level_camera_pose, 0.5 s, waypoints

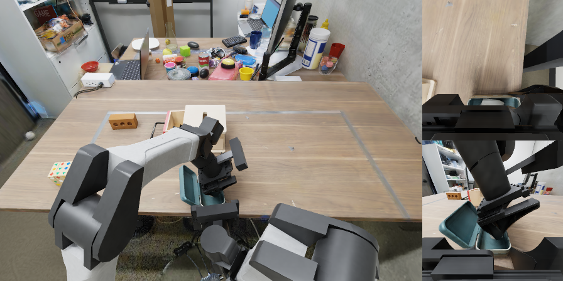R -2 611 306, -13 15 98, 99 -1 13, 70. L 2 595 358, 45 89 5, 12 0 -99, 46. Camera 621, -1 73 69, 100 1 0
R500653326487515598599499513070 L500649340545589505512500401046

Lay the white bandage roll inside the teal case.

R500653326487515598599498513030 L499650339544590506514500401040
